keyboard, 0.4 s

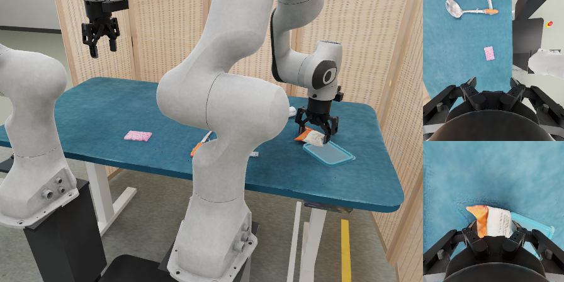R 357 562 1006, 0 100 -1, 74 0 -68, 83. L -341 271 1043, -2 100 -1, -38 -1 -93, 85. Camera 576, 0 50 87, 100 0 0

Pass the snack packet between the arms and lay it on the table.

R> r12 x6
